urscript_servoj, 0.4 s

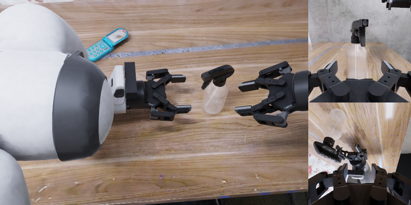R joints 27 -19 -31 -157 68 139 3, 433 -156 224, 33 71 -62, -94 34 -11, 47. L joints -11 43 5 -112 -97 94 110, 542 -57 95, 0 -100 -7, -100 0 1, 85. Camera 88 68 789, 53 -5 -85, -10 -100 0
servoj([0.4738, -0.3345, -0.5448, -2.7374, 1.1906, 2.4238, 0.0507]) # right
rq_move(115) # right
servoj([-0.1939, 0.7571, 0.0803, -1.9633, -1.6853, 1.6400, 1.9228]) # left
rq_move(0) # left

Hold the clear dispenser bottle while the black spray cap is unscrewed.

servoj([0.4938, -0.3080, -0.5623, -2.7293, 1.2595, 2.4110, -0.0061]) # right
rq_move(131) # right
servoj([-0.1788, 0.8247, 0.0564, -1.9003, -1.7100, 1.6012, 1.9364]) # left
